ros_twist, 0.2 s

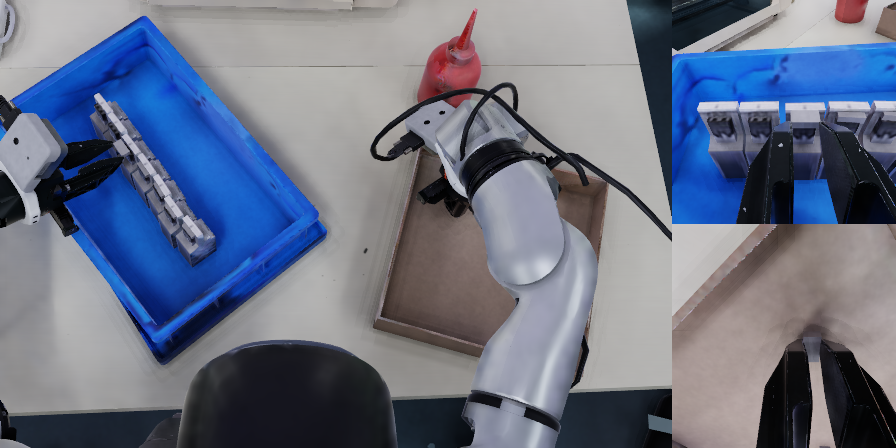R 330 -194 15, -1 0 -100, 57 -82 -1, 8. L 353 175 88, 57 -75 -34, -80 -60 -2, 15. Camera -1 0 861, 34 -6 -94, -1 -100 6

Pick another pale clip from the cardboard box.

right_twist: {linear: {x: 0.002, y: -0.001, z: 0.000}, angular: {x: 0.00, y: 0.00, z: 0.00}}
right_gripper: {position: 0.000}
left_twist: {linear: {x: 0.004, y: -0.006, z: -0.005}, angular: {x: 0.00, y: 0.00, z: 0.00}}
left_gripper: {position: 0.013}
